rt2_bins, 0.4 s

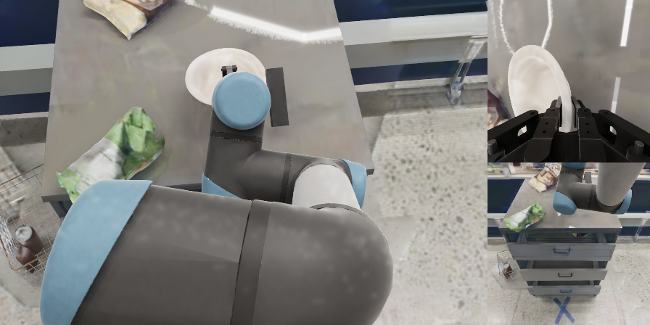R 736 -41 83, 58 0 -82, -82 -1 -58, 11. Camera 118 16 929, 50 -7 -86, -13 -99 0

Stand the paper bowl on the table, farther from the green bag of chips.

0 127 44 126 128 128 128 223
